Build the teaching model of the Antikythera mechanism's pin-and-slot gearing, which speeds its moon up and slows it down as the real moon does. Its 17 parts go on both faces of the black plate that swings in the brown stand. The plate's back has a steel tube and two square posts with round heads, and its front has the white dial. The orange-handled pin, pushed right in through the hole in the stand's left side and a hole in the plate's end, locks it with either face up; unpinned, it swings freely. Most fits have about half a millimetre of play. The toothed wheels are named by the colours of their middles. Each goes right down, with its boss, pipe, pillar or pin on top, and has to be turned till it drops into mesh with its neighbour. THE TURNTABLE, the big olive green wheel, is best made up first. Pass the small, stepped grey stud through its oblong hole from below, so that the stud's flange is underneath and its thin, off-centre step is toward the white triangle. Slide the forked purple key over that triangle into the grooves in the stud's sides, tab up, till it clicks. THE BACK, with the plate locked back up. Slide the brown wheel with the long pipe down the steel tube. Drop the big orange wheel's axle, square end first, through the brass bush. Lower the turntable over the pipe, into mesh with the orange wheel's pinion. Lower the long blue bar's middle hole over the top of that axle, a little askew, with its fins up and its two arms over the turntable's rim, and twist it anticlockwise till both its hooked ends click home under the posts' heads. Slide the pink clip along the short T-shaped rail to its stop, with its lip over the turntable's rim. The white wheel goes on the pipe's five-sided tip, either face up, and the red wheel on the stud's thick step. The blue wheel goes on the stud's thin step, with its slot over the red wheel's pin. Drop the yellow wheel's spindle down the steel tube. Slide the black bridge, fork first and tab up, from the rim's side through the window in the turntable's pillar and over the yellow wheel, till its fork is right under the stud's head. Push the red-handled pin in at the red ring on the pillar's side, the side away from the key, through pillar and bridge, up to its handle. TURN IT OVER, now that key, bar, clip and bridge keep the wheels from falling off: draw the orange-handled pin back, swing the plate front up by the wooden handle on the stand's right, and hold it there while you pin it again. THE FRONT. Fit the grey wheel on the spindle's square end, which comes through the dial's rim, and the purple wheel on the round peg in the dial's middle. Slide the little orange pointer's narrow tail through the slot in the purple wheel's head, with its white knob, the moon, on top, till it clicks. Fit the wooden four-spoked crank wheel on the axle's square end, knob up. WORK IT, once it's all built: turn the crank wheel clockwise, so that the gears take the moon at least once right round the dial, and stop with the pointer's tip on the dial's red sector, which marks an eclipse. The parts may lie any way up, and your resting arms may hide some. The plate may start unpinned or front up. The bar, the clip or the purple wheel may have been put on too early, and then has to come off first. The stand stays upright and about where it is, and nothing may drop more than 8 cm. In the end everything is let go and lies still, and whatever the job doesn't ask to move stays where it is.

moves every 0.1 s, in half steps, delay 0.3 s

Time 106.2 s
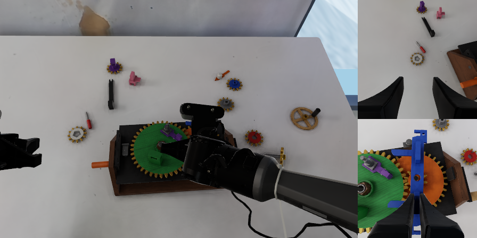C558 R517638315507588548599499488006 L424624313513575565598501479041

R500508500503500501494
R500512500
R500514500
R498512501
R499512498
R499508498
R502506499
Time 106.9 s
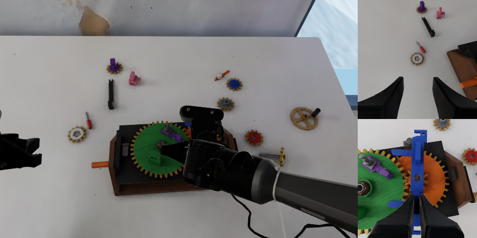C558 R517640315506587549599500488006 L424624313513575565598501479041

hold
hold
hold
hold
R500506500
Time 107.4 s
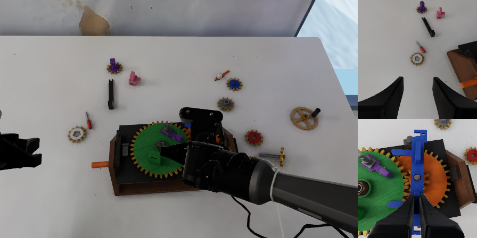C558 R517641315506587549599500488007 L424624313513575565598501479041

R500512500
R500514500
R500516500
R498516501
R498516501
R498510501
hold
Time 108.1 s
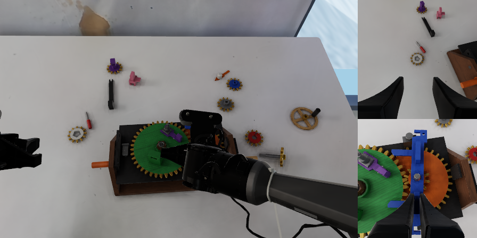C558 R517643315507587549599499488007 L424624313513575565598501479041

hold
hold
R500500500498500501514
hold
hold
R499500498500500500491
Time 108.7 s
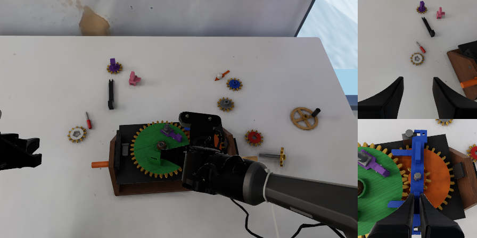C558 R516645315507587549599499488009 L424624313513575565598501479041

R499500498500500500490
R499500498500502500494
hold
hold
hold
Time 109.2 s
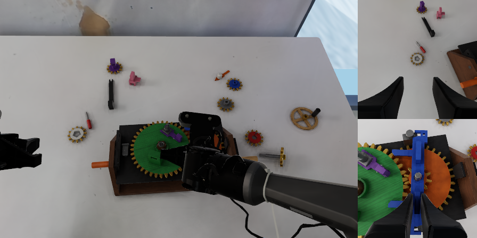C558 R516645315506587549599500488009 L424624313513575565598501479041

R500498500500500500490
R500498500500500500490
R498498501500500500494
R498498501500500500494
R498498501500500500494
R500498500500496500494
